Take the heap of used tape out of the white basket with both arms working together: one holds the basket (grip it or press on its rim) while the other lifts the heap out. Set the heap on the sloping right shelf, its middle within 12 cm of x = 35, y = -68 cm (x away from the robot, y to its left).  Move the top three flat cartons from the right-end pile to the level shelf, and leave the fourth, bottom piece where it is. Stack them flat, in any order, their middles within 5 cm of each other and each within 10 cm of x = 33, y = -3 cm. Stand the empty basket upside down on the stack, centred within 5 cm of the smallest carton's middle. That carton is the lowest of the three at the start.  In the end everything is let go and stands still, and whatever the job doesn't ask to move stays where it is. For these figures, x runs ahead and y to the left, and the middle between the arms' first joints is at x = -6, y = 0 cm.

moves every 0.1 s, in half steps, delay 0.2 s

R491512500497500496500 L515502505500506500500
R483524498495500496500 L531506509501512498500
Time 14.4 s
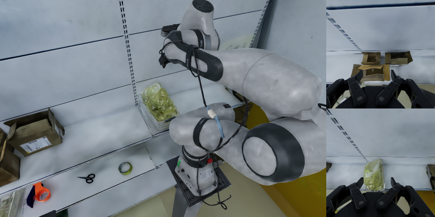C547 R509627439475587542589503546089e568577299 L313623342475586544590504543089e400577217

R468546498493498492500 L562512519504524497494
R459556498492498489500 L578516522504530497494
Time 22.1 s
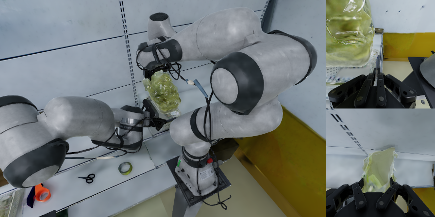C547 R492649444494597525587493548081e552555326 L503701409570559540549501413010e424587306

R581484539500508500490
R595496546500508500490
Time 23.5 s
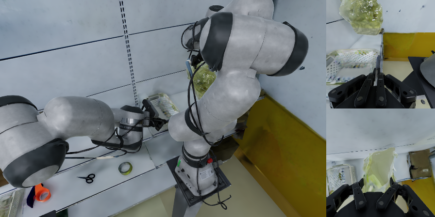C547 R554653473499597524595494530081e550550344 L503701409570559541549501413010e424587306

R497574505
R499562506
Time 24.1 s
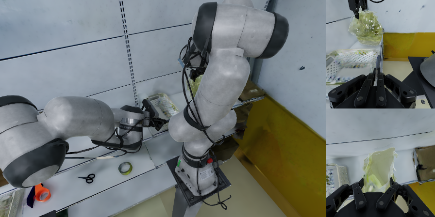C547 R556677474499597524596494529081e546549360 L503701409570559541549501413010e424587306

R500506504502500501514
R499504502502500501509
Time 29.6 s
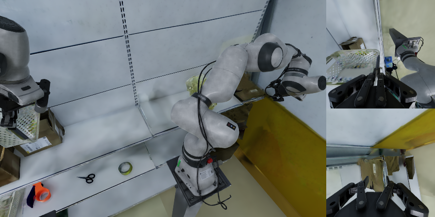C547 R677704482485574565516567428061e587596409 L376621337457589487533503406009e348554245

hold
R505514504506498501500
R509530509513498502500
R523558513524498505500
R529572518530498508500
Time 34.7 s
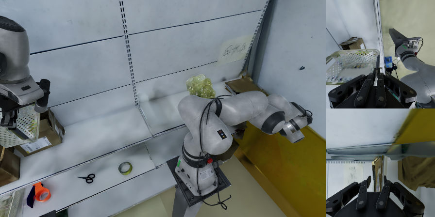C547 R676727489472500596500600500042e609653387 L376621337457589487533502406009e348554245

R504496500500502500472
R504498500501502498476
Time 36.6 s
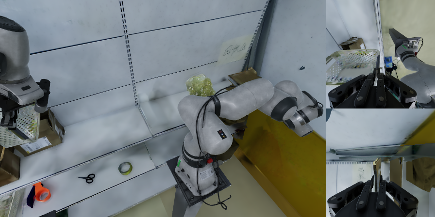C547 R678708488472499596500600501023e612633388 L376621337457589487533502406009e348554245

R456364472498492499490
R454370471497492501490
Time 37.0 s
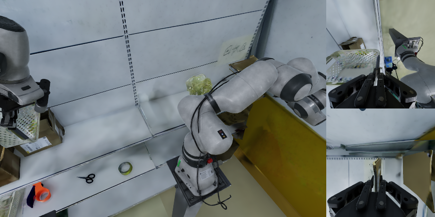C547 R672679484468499595501600501023e608604387 L376621337457589487533502406009e348554245

R412424457498480499490
R400436454498476499490
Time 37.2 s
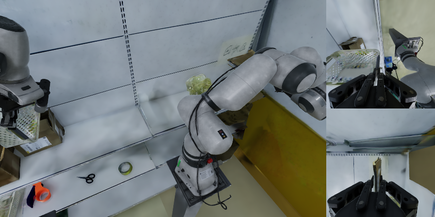C547 R667666481464499593501600501023e603593385 L376621337457589487533502406009e348554245

R383456448498472499490
R373468445499468497490
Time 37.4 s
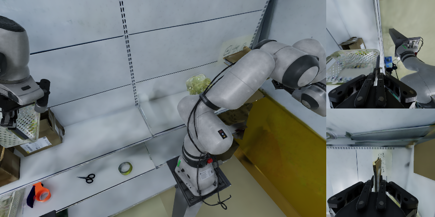C547 R655655475455500589501600501023e598583382 L376621337457589487533502406009e348554245

R363480443497466496490
R363482443497464496490
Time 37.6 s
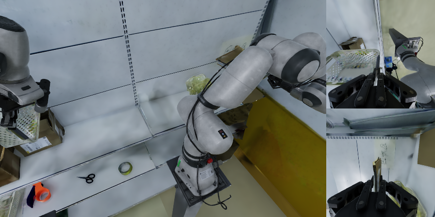C547 R646651471448500585501600500023e595578381 L376621337457589487533502406009e348554245

R361480439497464496490
R361482439499464497490
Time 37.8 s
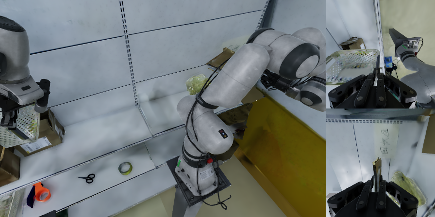C547 R632649465437501577502600500023e591574379 L376621337457589487533502406009e348554245

R361484442497466496490
R361484442497466496490
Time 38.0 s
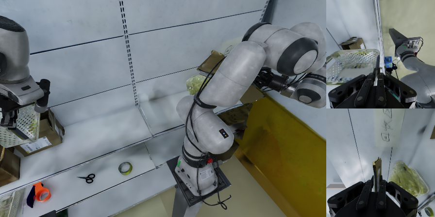C547 R617647459426502568503600500023e586569378 L376621337457589487533502406009e348554245

R360488445498466495490
R359492447500468496490
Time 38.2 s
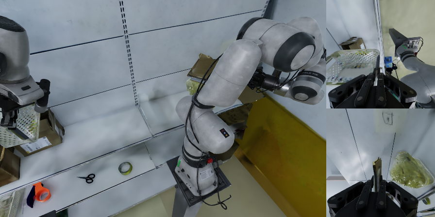C547 R599644452416504554504600499023e579564377 L376621337457589487533502406009e348554245

R358500454499470493490
R359506456500472491490
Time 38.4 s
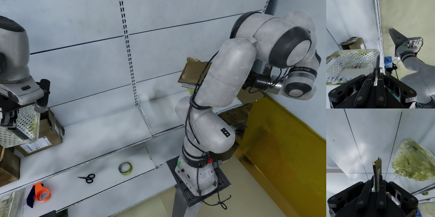C547 R584643446410506543506600500023e573560375 L376621337457589487533502406009e348554245

R356512462501474489490
R355516465501476489490
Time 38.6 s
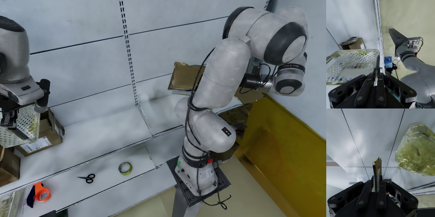C547 R573643442407507535508600500023e568557373 L376621337457589487533502406009e348554245

R356522468499478488490
R356522471500478487490
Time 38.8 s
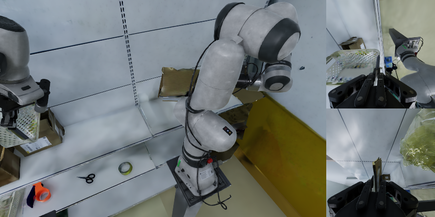C547 R554644437403511523512599502023e559553369 L376621337457589487533502406009e348554245

R356524472502478487490
R355524474501478489490
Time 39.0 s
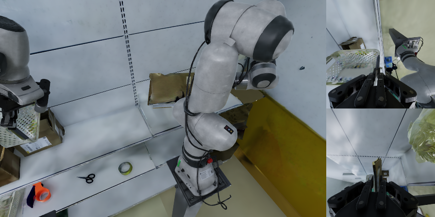C547 R539646434402516514516599503023e551551365 L376621337457589487533502406009e348554245

R356532471500482491490
R361536470500484491490
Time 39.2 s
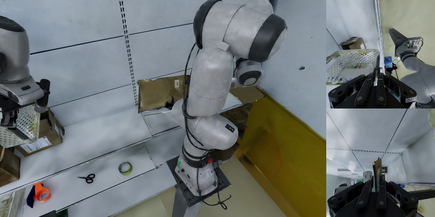C547 R524649431402520505520598505023e545549361 L376621337457589487533502406009e348554245

R365544466501486494490
R367548467500486496490
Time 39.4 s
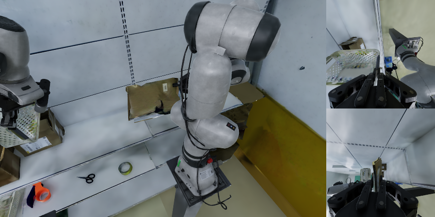C547 R509652428403523498523597506023e540549358 L376621337457589487533502406009e348554245

R375562464500492500490
R378568463499494502490
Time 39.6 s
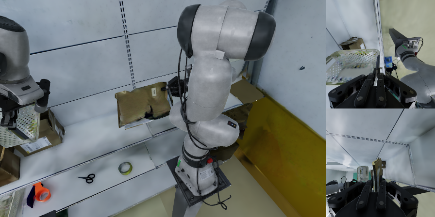C547 R494657424404526492525597508023e537549357 L376621337457589487533502406009e348554245

R381578460498496504490
R383578461500496504490
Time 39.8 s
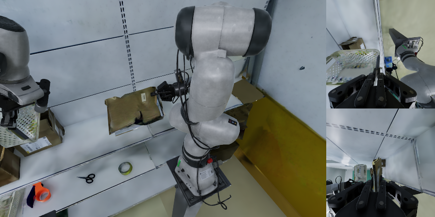C547 R484661421404526489525596509023e535549358 L376621337457589487533502406009e348554245

R393574464
R403568466498498504490
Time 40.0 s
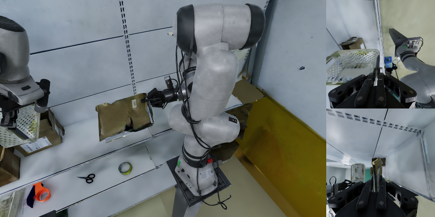C547 R472669417404524486523597508023e535549365 L376621337457589487533502406009e348554245

R417556473
R426552478501498503490
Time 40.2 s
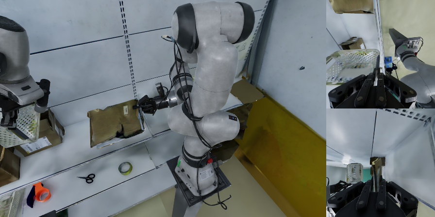C547 R458679411404522485521597508023e534552378 L376621337457589487533502406009e348554245

R445542480
R451534481499498502490
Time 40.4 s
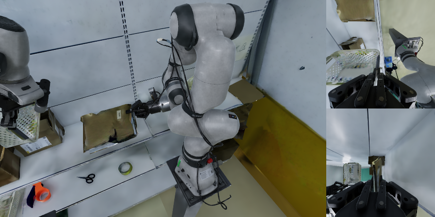C547 R449684409404521484520598508023e532556387 L376621337457589487533502406009e348554245

R469524487
R478518491
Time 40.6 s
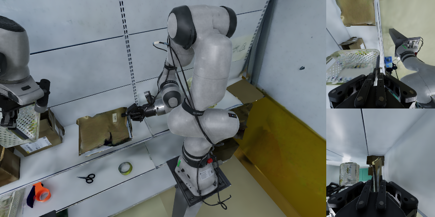C547 R444687407403521484519598508023e531558392 L376621337457589487533502406009e348554245

R492510494
R498504495
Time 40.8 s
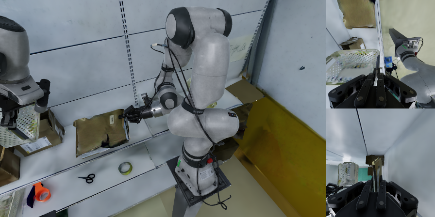C547 R440690406403520483519598507023e529561397 L376621337457589487533502406009e348554245

R502502496
R504502497
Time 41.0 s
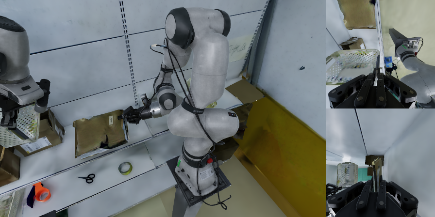C547 R439691406403520483519598508023e529562397 L376621337457589487533502406009e348554245

R503502495
R503502495
R502500496
hold
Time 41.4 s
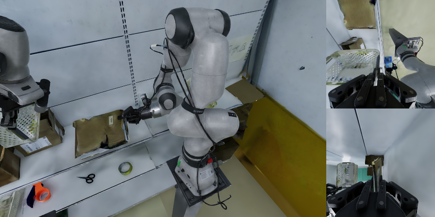C547 R439691405403520483519598508023e529562397 L376621337457589487533502406009e348554245

hold
hold
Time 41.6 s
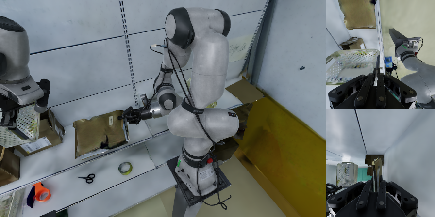C547 R439691405403520483519598508023e529562397 L376621337457589487533502406009e348554245

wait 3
R500514500
R500530500
R500550500501500503490
R499560502500500504490
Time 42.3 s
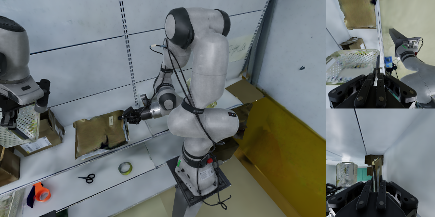C547 R439692405404520483519598508023e529563399 L376621337457589487533502406009e348554245

R501554503
R499544502
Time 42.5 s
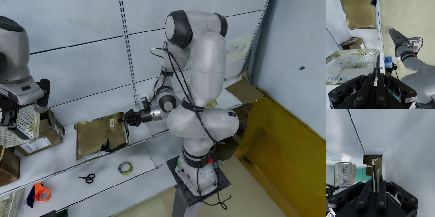C547 R439698405403520484519598508023e529568405 L376621337457589487533502406009e348554245

R499528502504498491514
R500526500508498479510
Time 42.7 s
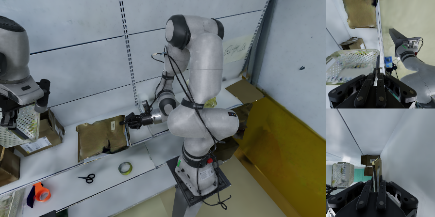C547 R439703405403518484518598507023e529573411 L376621337457589487533502406009e348554245

R501524498511498472516
R499520497509500473510
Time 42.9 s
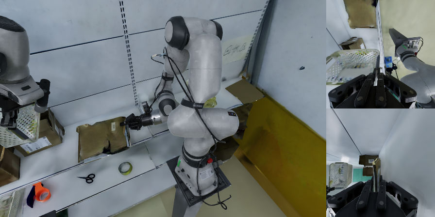C547 R439706406404522484521597509026e528574411 L376621337457589487533502406009e348554245

R503522499508500475512
R504524500510500474508
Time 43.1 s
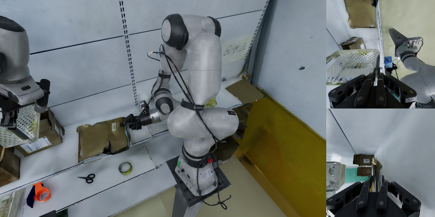C547 R439708405407533484531594513035e525570407 L376621337457589487533502406009e348554245

R513512504506500483506
R520502505503500490500
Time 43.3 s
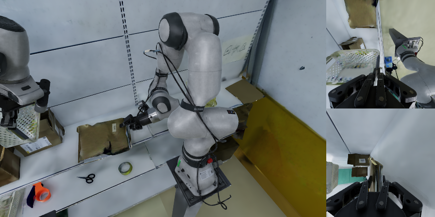C547 R440711406410542486539591515042e523567403 L376621337457589487533502406009e348554245

R534504512503500495500
R538506514503500493500
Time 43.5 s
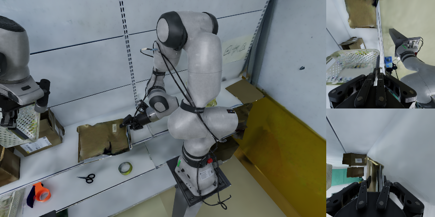C547 R440712406412546486544588517046e521565401 L376621337457589487533502406009e348554245

R533502509503498495500
R531500509501498494500
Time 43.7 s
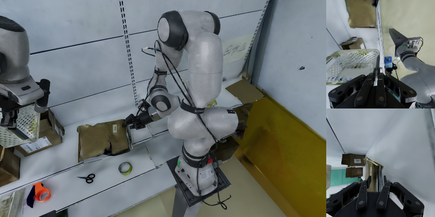C547 R444712407414549488546587518046e523564399 L376621337457589487533502406009e348554245

R520500505
R508502502
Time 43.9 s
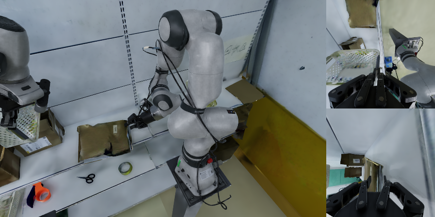C547 R447712408415550488548586519046e524563398 L376621337457589487533502406009e348554245

R502504496
R501504498
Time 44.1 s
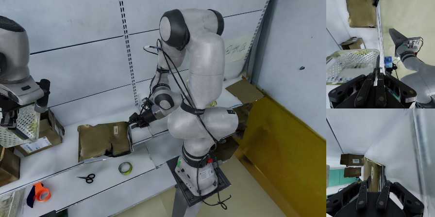C547 R449712409415551488549585519046e524563397 L376621337457589487533502406009e348554245

R501504498
R501504498
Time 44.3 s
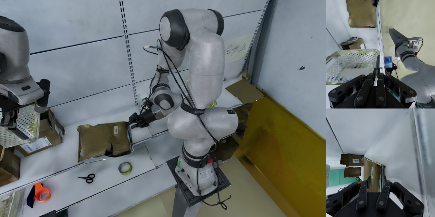C547 R449712409415551488549585519046e524563397 L376621337457589487533502406009e348554245

hold
hold
hold
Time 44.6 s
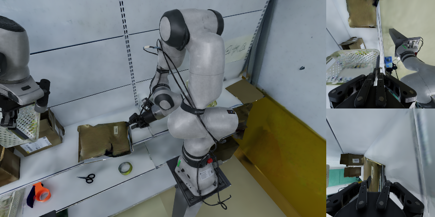C547 R449712409415551487549585519046e524563397 L376621337457589487533502406009e348554245

hold
hold
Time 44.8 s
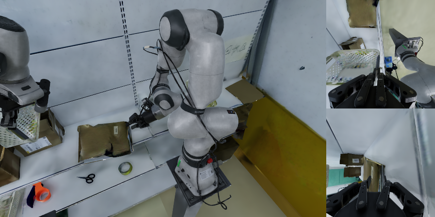C547 R449712409415551487549585519046e524563398 L376621337457589487533502406009e348554245

R513494504 L507510503501502507491
R524488510 L515520505503502512491
R540472515 L531542510504504524491
R544458515 L536552513503506530491
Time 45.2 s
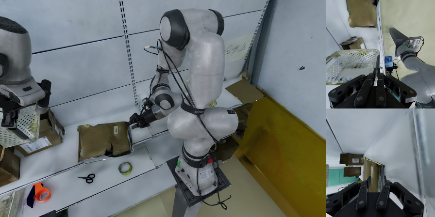C547 R450712409415552487549585519046e525562397 L377622337454588488533504406009e349553246

R547446514500500500509 L547566518502508541491
R543440512500500500509 L554572522504508546491
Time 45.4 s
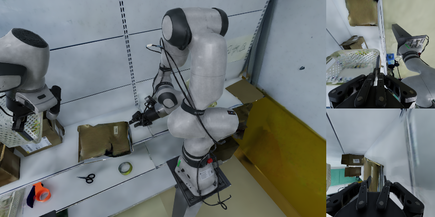C547 R455709411415552487549585519046e527560394 L380626338445583490530508405009e353552251

R536448508500500500511 L556570523505506545491
R530456506 L553564519504506542491
